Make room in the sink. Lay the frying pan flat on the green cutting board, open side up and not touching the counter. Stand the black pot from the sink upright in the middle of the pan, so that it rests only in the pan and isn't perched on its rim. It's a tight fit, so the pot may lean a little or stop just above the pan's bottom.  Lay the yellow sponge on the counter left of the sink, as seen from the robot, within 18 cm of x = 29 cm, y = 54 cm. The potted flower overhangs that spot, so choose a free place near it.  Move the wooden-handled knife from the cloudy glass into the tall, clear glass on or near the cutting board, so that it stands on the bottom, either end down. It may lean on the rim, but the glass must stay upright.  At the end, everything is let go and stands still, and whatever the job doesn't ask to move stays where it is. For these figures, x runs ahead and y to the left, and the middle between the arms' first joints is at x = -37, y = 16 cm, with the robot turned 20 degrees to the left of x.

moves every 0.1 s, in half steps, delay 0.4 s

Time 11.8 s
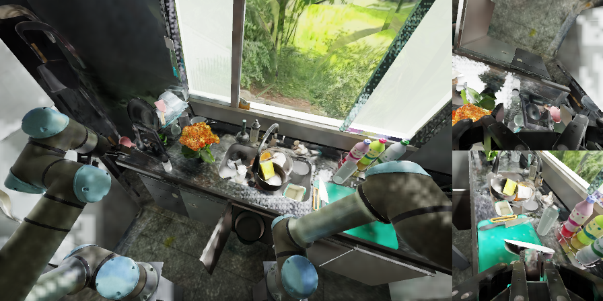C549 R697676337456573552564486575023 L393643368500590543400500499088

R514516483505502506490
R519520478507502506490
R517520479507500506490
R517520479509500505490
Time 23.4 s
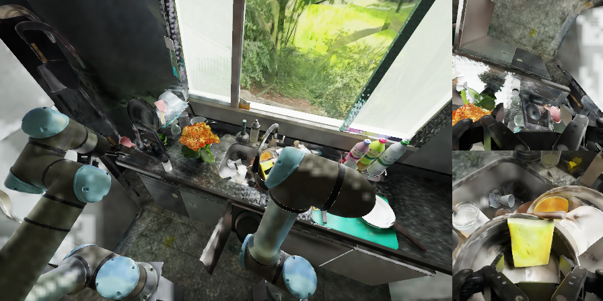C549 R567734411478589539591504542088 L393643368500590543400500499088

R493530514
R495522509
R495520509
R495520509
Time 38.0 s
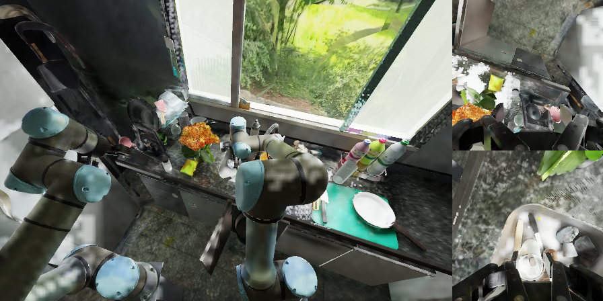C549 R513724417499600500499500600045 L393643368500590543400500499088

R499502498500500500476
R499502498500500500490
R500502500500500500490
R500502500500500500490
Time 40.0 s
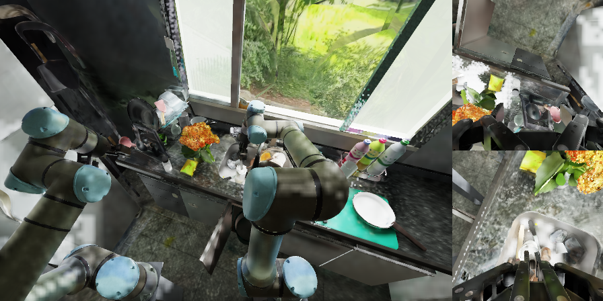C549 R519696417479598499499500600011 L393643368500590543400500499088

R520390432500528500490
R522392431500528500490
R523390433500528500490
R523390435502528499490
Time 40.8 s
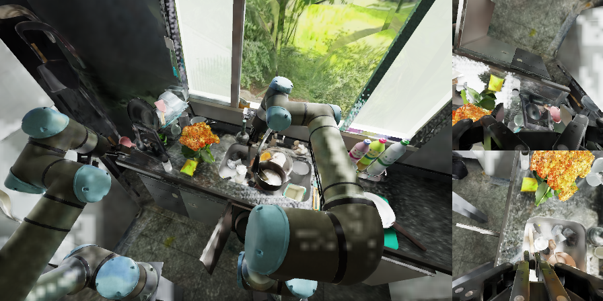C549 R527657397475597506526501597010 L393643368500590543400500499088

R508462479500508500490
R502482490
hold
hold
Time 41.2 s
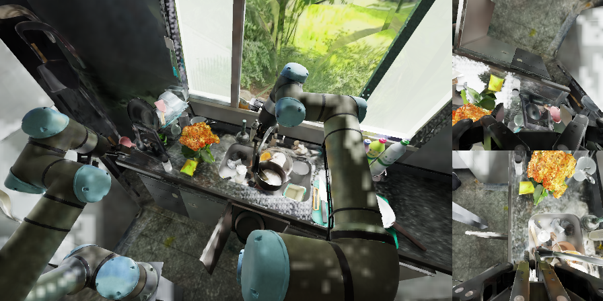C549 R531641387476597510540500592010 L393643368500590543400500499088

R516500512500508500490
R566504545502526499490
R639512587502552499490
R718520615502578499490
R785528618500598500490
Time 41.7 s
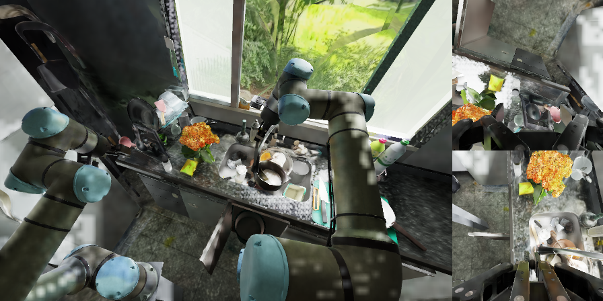C549 R531639387476597510541500591010 L393643368500590543400500499088

R701518572500568500490
R731524552502572499490
R782530532504584500490
R754528525504574500490
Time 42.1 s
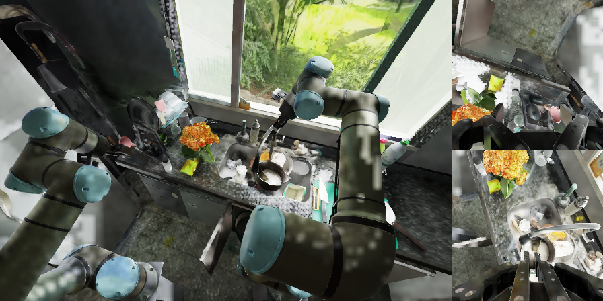C549 R566642405483597520576500565010 L393643368500590543400500499088

R747528495503572501490
R762532469504576500490
R731528467503566501490
R689526453504554500490
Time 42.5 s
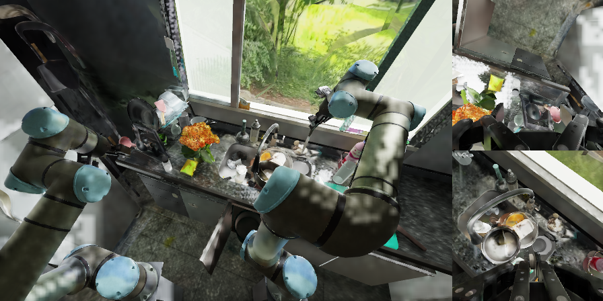C549 R613648412495596527598499521010 L393643368500590543400500499088

R662522450504546500490
R664524445504548500490
R569510473503520501490
R517502494
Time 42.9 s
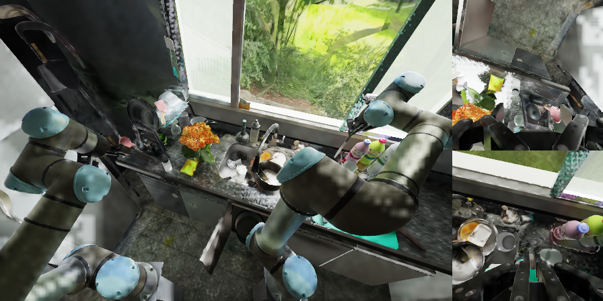C549 R648652407505596529599499485010 L393643368500590543400500499088

hold
hold
hold
hold
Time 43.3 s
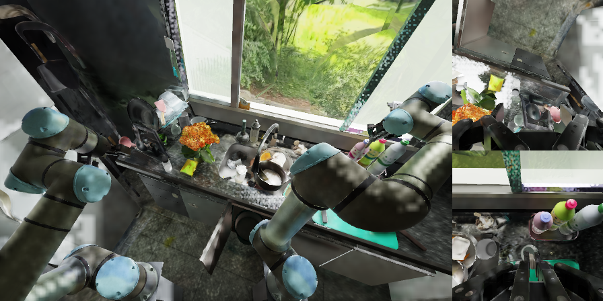C549 R669655400510595529594500465010 L393643368500590543400500499088

R502510499499500498490
R502522499
R501534497497500497490
R500530500
R500532500497500497490
R498532501
R496536500498500496490
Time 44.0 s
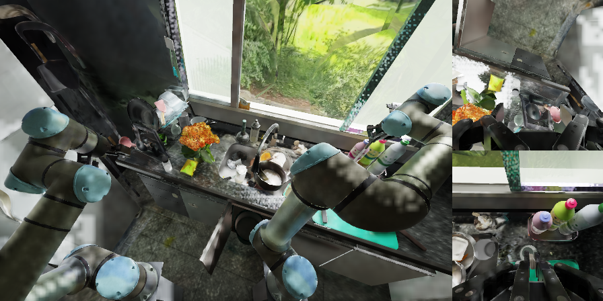C549 R669658400511595529594499465010 L393643368500590543400500499088

R496534500
R496534500498500496490
R496530500
R496530500
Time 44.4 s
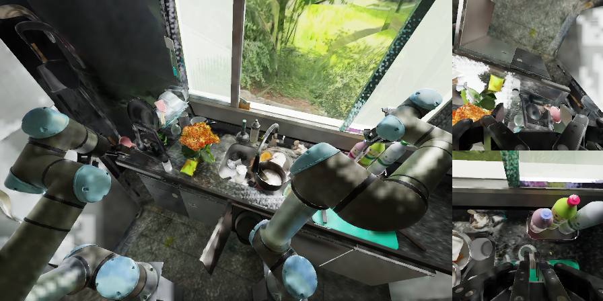C549 R669664401513595527594497465010 L393643368500590543400500499088

R496530500499500498490
R496532500
R496534500500500496490
R496534500
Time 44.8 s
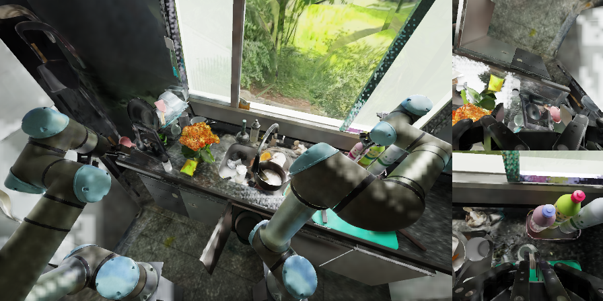C549 R669670401515595527594495465010 L393643368500590543400500499088

R496534500
R496532500499500498490
R496534500
R496528500498500496490
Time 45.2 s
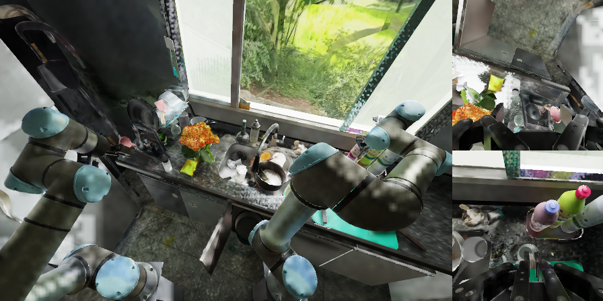C549 R668676401517595527594494466010 L393643368500590543400500499088

R496526500
R496530500
R496534500499500498490
R496536500
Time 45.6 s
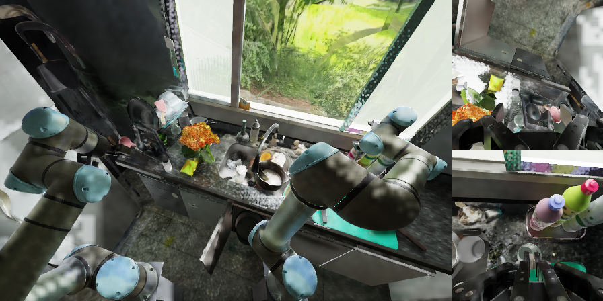C549 R668681401518595527594492466010 L393643368500590543400500499088

R496534502
R496528502499502498490
R496528500
R497530499
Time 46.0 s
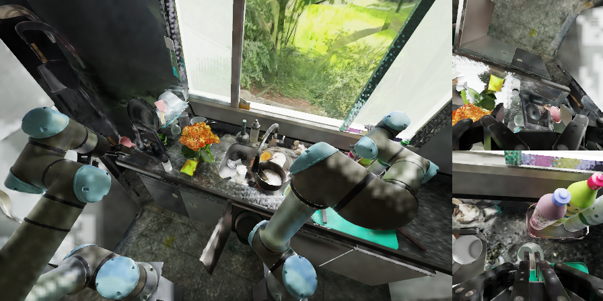C549 R667686401519594527593490466010 L393643368500590543400500499088

R497532499
R498528501
R497526499
R497516499499500498540
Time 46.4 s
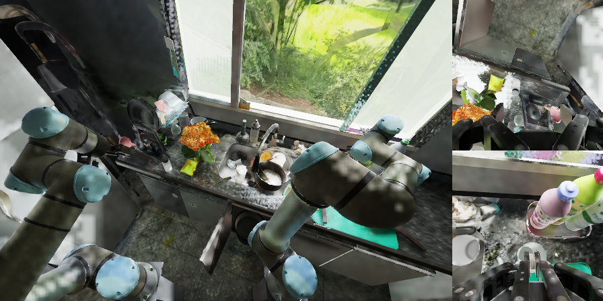C549 R667691401520594526593490465010 L393643368500590543400500499088

R499508498499500498540
R500502500499500498540
R500500500500500500529
R500500500500500500516
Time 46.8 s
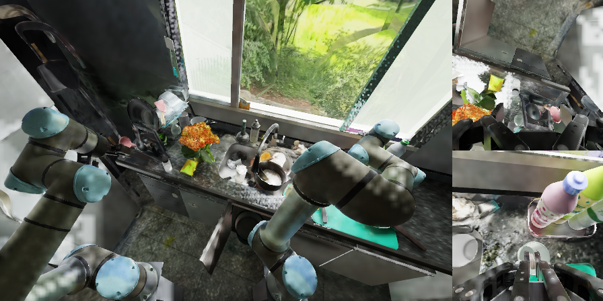C549 R667696401521594526593489465010 L393643368500590543400500499088

hold
hold
hold
hold
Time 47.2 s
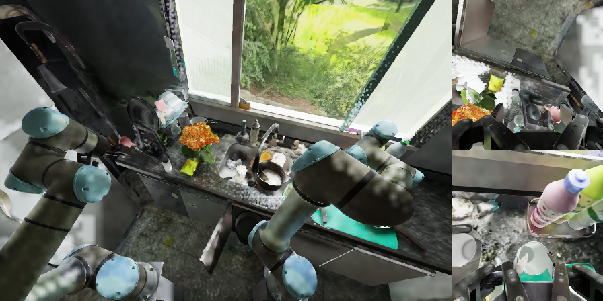C549 R667696401521594526593489465053 L393643368500590543400500499088

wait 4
R496482495
R491464489
R484438488497498503500
R479428487496498506500
R471418498491494510491
R460418505489492514491
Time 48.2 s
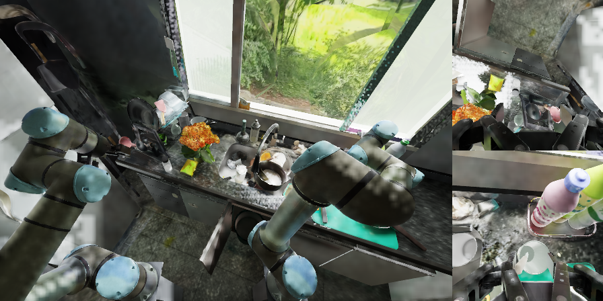C549 R666693400521594526593489465053 L393643368500590543400500499088

R464428512488492516488
R469442509489494514500
R484472507492496508500
R493488503
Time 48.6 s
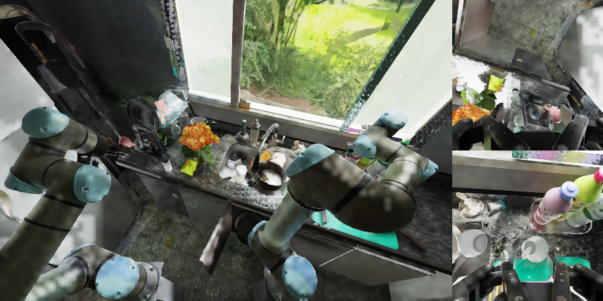C549 R661680399514597522595493468044 L393643368500590543400500499088

hold
hold
hold
hold
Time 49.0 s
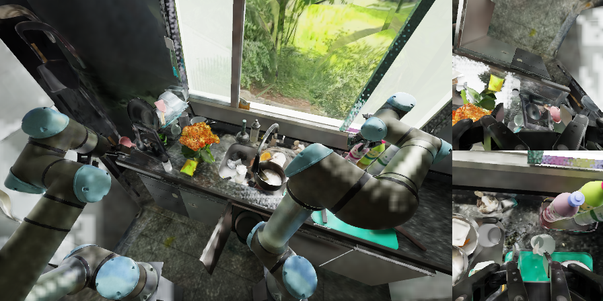C549 R657673400508598517596498471040 L393643368500590543400500499088

R466536513497498508500
R375624538488490523500
R254724548475484542500
R302672533481486530500
R275676502475486533500
R272666475472486530500
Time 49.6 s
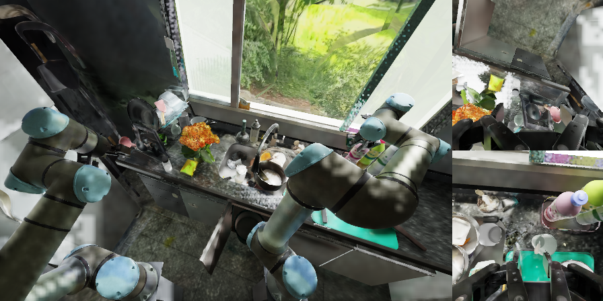C549 R650680403502599515596502473040 L393643368500590543400500499088

R298646474475488527500
R386576476484494514500
R461526491495498504500
R469520490495498504500
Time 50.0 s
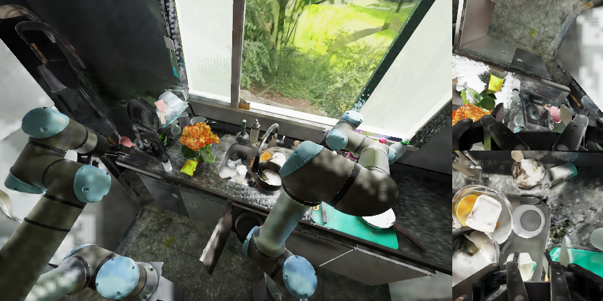C549 R605716405479598497596520481040 L393643368500590543400500499088

hold
hold
hold
hold
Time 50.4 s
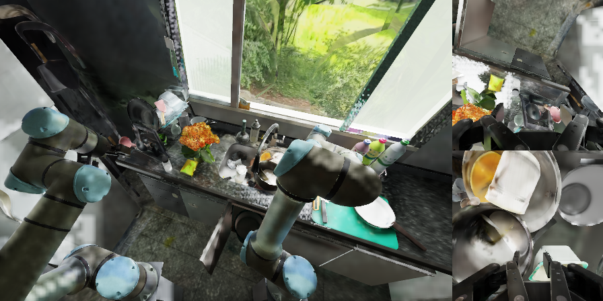C549 R591726402473596490595525483040 L393643368500590543400500499088

R497512499500502500495
R495524498500502500495
R492532497
R492524497
R492524497
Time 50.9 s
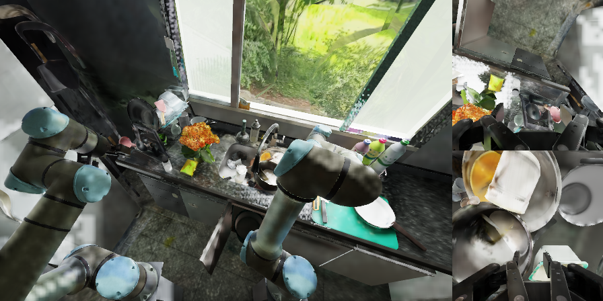C549 R591726402473596489595525483040 L393643368500590543400500499088

R492526497498500501500
R491534495
R492526497
R492526497
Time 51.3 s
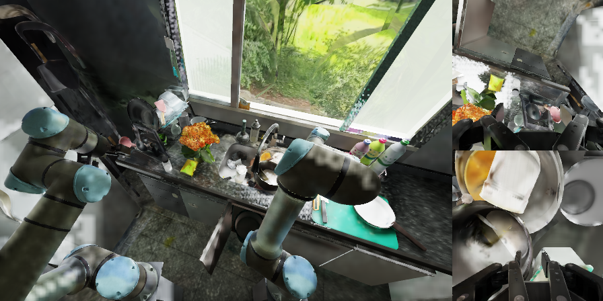C549 R590731401473596490595525482035 L393643368500590543400500499088

R492526497
R491530495
R492526497
R492522497
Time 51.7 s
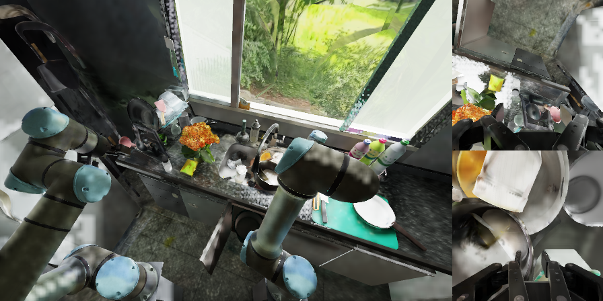C549 R589736401473596489595525482035 L393643368500590543400500499088

R493514499500500500465
R496506500500500500465
R498502501500500500468
R500502500498500501485
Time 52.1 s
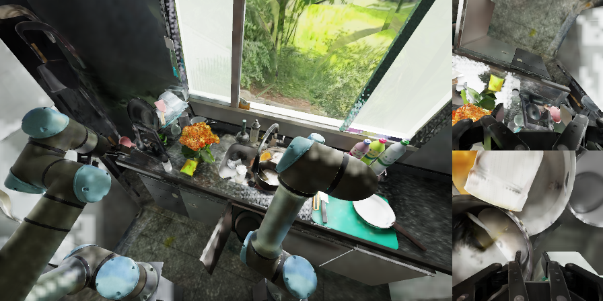C549 R588740400473596489595525482035 L393643368500590543400500499088

R500500500498500501495
R500500500500500500495
R500500500500500500495
hold
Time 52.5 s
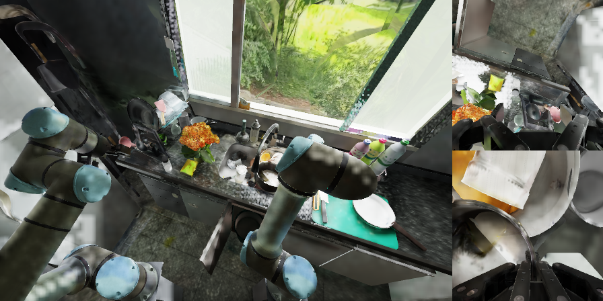C549 R587741400473596489595525482006 L393643368500590543400500499088

hold
hold
hold
R513484494
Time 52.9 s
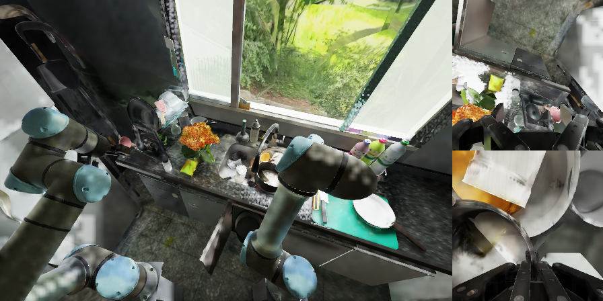C549 R587741400472595489595525482006 L393643368500590543400500499088

R527466488
R542448481501500497495
R544444480
R547432477504500494495
R550422475507498490495
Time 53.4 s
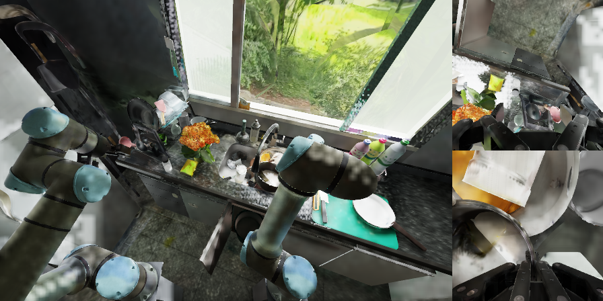C549 R589739399472595488595525481006 L393643368500590543400500499087

R553406467508500483495
R552398459507504482495
R541398440507514482495
R530404425506520484495
